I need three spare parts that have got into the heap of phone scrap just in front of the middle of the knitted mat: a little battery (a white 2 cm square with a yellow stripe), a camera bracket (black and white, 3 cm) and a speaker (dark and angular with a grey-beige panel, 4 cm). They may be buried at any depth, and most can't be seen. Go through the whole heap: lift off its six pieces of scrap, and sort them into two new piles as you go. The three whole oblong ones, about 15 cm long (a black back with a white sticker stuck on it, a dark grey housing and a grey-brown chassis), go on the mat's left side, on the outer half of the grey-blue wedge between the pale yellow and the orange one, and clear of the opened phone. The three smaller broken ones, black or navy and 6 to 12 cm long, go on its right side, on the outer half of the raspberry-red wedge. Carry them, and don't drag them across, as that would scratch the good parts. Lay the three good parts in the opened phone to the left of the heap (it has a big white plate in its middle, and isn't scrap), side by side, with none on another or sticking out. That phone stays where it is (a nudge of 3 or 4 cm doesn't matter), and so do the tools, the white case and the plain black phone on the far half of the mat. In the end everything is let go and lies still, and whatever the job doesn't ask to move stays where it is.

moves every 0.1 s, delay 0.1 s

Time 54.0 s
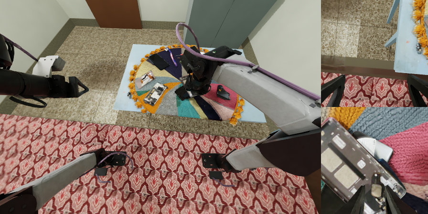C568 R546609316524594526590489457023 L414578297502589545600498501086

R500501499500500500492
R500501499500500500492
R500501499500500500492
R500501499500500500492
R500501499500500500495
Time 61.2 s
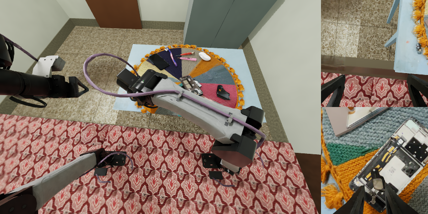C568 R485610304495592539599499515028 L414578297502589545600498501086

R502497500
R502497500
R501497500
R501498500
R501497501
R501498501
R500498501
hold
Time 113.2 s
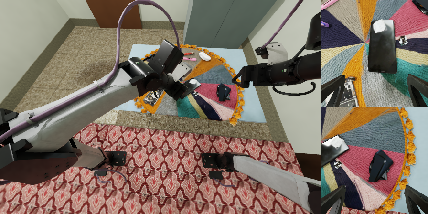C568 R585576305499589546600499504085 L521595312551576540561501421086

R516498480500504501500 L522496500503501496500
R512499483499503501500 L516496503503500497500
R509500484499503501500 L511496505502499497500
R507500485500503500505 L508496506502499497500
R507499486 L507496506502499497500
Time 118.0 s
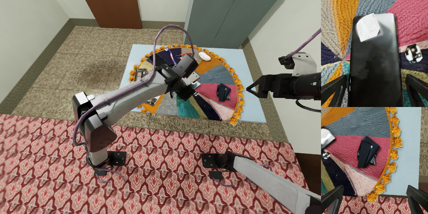C568 R593575295502589545600500496088 L533613319546582534559500419079

L500501500500500500492
L500501500500500500492
L500501500500500500492
L500501500500500500495
L500501500500500500495
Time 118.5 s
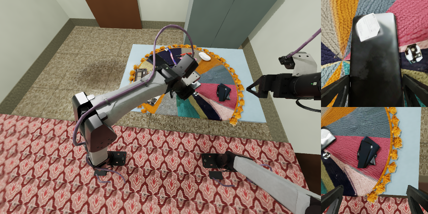C568 R593575295502589545600500496088 L533613319546582534559500419072

L500501500500500500506
hold
L500495499
L499489499501500499500
L499479499503500497500
L499470499504500496500
L498462498505500494500
L498454498506500493500
L498455498506500493500
L499462499505500494500
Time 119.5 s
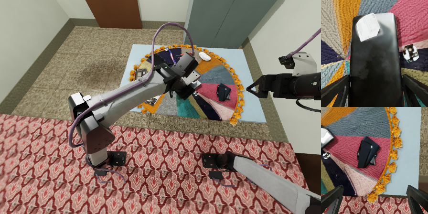C568 R593575295502589545600500496088 L533609319547581535559501419072

L500471499504500495500
L500476500503500496500
L500477500503500496500
L500477500503500496500
L500478500503500497500
L500481500503500497500
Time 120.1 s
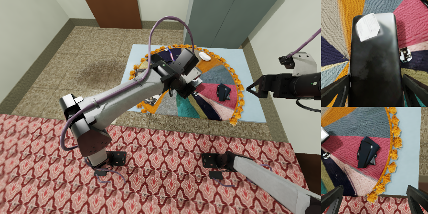C568 R593575295502589545600500496088 L532605318549579536559501419072

L501487501
L502493502
L502498502
hold
L501502501
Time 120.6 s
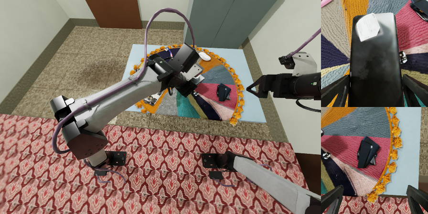C568 R593575295502589545600500496088 L532601319551577538559501419072

L501502501
L501502501
L501502501
L500503500
L500503500
L500503500
L500503500
L488497506500496500500
L475491512501491499500
L475490512501491499500
L466487514501488498500
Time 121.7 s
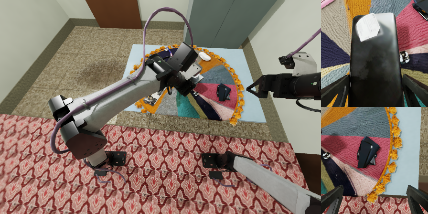C568 R593575295502589545600500496088 L528601321549578540562501421072

L463485515501486497500
L456487515501484497500
L468489512501487498500
L467490512501487498500
L465492511501486498500
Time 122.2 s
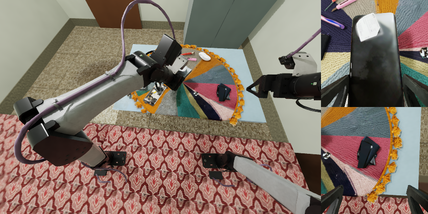C568 R593575295502589545600500496088 L516596326544576547572501431072

L456494511500484498500
L464493511501486498500
L465492510502485497500
L463494508502485497500
L456496508501483498500
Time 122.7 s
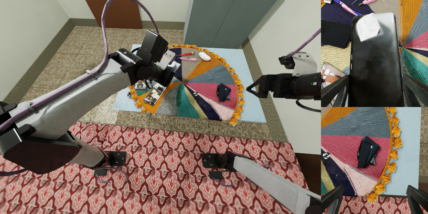C568 R593575295502589545600500496088 L502595328538576553582499443072

L450495510501481498500
L449496509501480498500
L451499506501481498500
L452504504500481499500
L452507503500481499500
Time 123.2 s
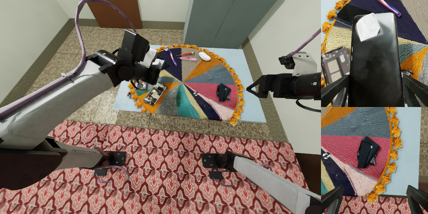C568 R593575295502589545600500496088 L483594331526576560592498462072

L458508502500483499500
L466514502499486500500
L475518503498488501500
L483516503498491501500
L489518502497494502500
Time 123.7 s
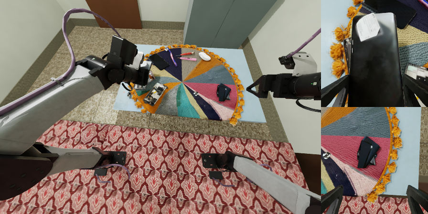C568 R593575295502589545600500496088 L472599332516578561597498476072

L493520503497495502500
L494525502496496503500
L494525502495496503500
L494526501495497503500
L495524501495497503500
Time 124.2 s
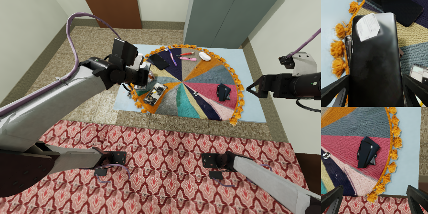C568 R593575295502589545600500496088 L472601332515579560597499477072

L494524501495497503500
L495524501495497503500
L495524501495497503500
L495522501496497503500
L494519500496497503500
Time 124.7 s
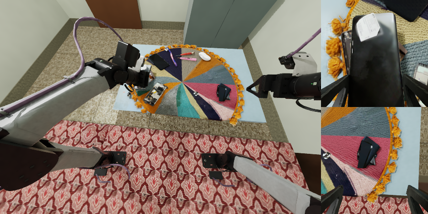C568 R593575295502589545600500496088 L472605332514581558597499477072

L494518500497497502500
L494516500497497502500
L494516500497497502500
L494516500497497502516
L494516500497497502516
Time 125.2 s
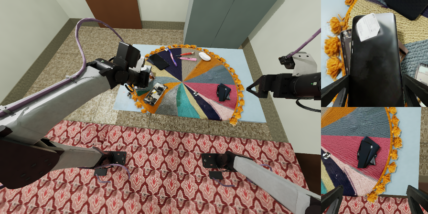C568 R593575295502589545600500496088 L472605333514581557597499477078

L495514499497497502510
L496510499498498502500
L498504499
hold
hold
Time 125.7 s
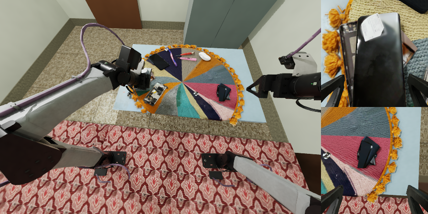C568 R593575295502589545600500496088 L470609332511582556598501480087

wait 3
L500490499502500499500
L500480498504500497500
L504465496508501495500
L508450494512502494500
L522450493513505493495
L535459493511507494495
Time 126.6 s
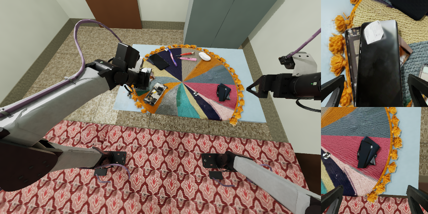C568 R593575295502589545600500496088 L471601332513578561598499480086

L546470494509509495494
L550475495508509495492
L549479498508508496492
L549484498507508496495
L535487500505505497500
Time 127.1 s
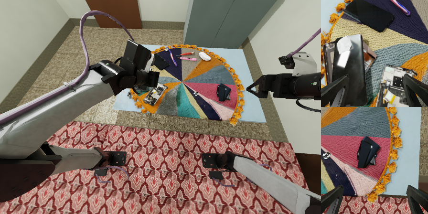C568 R593575295502589545600500496088 L489597328524573564594498467074

L535486498505505496492
L539485495506505496495
L546485493506507496500
L540486494505506496500
L538487493505506496495
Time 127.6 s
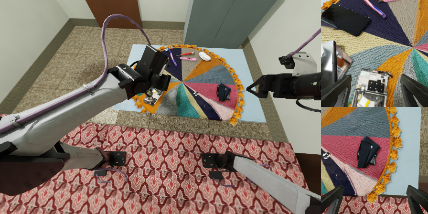C568 R593575295502589545600500496088 L504597324531571563591498458067

L538487491505505496495
L544487489506506495493
L539487490505506495495
L538488489505506495492
L538488488505506495492
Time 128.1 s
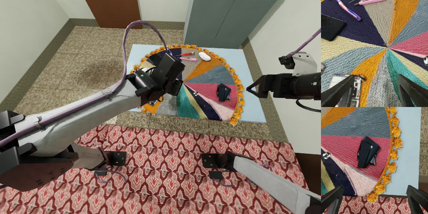C568 R593575295502589545600500496088 L516598319536570562588498452056

L544487485505506495495
L538487486504506495500
L536488485504505495493
L532488486504504495495
L532488487504504495500
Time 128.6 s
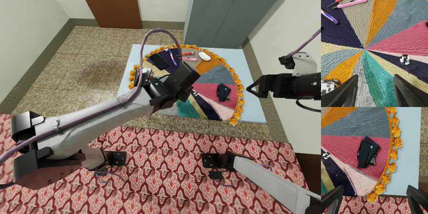C568 R593575295502589545600500496088 L528598312542567561584497446046

L531488487503505495500
L524488491503504496500
L520488493503502496495
L518488494503502496495
L518488493503502496500
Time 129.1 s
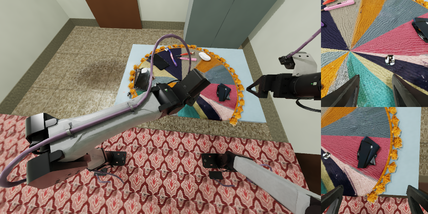C568 R593575295502589545600500496088 L535598308545566560581497442042

L518488494503502496500
L517488495502502496500
L517488495502502496500
L516489495502502496500
L514489495502502496500
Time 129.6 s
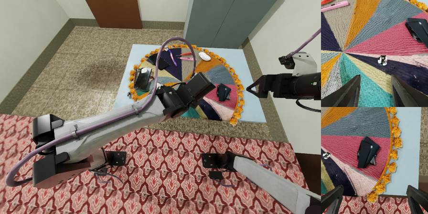C568 R593575295502589545600500496088 L538598306547565560580497441042

L512489497502502496500
L510489498502501497500
L509489499502501497500
L509489499502501497500
L509489499502501497500
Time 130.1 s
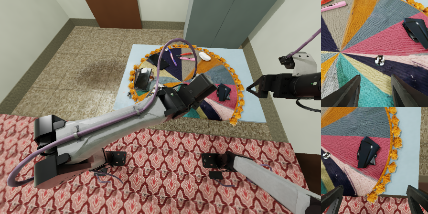C568 R593575295502589545600500496088 L539598305547565560580496440042

L508491499502501497500
L505494500
L502498500
hold
hold
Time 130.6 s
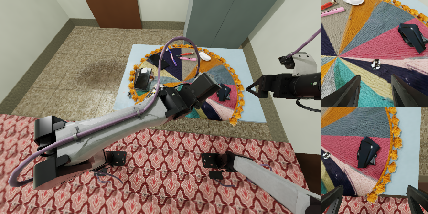C568 R593575295502589545600500496088 L541596305550562560579495439042

hold
hold
L505504506499501502500
L510509511499501503500
L514516516498502504500
L511524515497503506500
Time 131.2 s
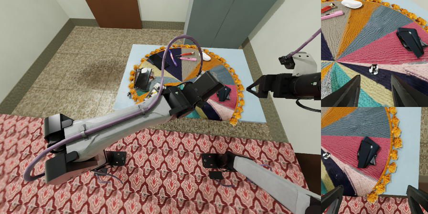C568 R593575295502589545600500496088 L547597308550562561579495439042

L507530515496503507500
L504531513496503508500
L502529508496503507500
L500527504495503507500
L498524501495502506500
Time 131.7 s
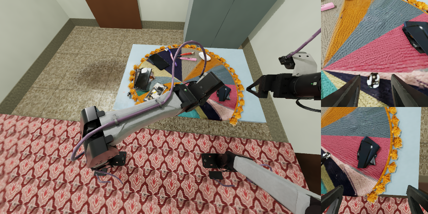C568 R593575295502589545600500496088 L550607312547566559579499438042

L497522501496502505500
L495519501496502505500
L495518500496502504500
L494516500496501504500
L494515500496501504500
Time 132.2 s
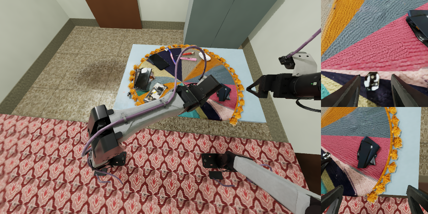C568 R593575295502589545600500496088 L550611312545568557578500438042

L494513500497501504500
L494512500497501503500
L494510500497501503500
L494510500497501503500
L494510500497501503500
L494510500497501503500
L494509500497501503500
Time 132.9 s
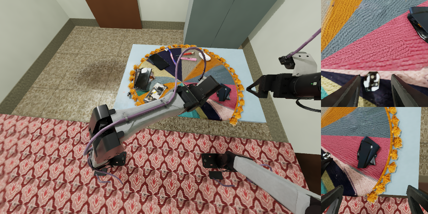C568 R593575295502589545600500496088 L550612313545569557578500438042

L495508499498501503500
L497507498
L499505498
L499505498499501501495
L499505498499500501495
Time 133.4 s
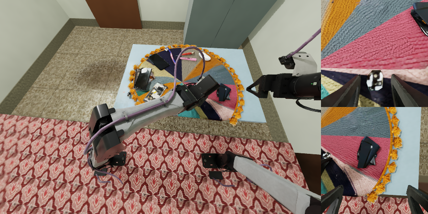C568 R593575295502589545600500496088 L549613313544570556578501437038

L499505498499500501492
L499504498499500501492
L499504498499500501492
L499504498499500501492
L499504498499500501492
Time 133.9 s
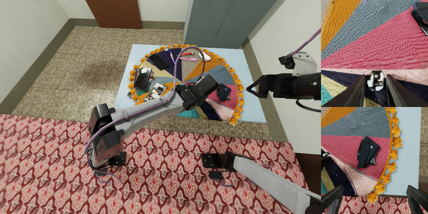C568 R593575295502589545600500496088 L549613313544570556578501437026

L499504498499500501492
L499504498499500501492
L499504498499500501492
L499504499499500501495
L498503499499500501495
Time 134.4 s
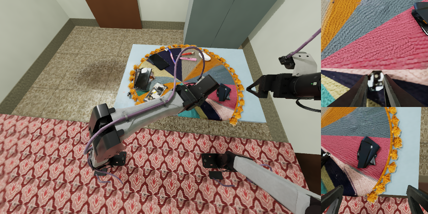C568 R593575295502589545600500496088 L549613313544570556578501437021

L499503499499500501506
L499504498
L499497499500500500500
L498491499500500499500
L498482499501500497500
L498473498502500496500
L497464498503500494500
L497456498504500493500
L497457499504500493500
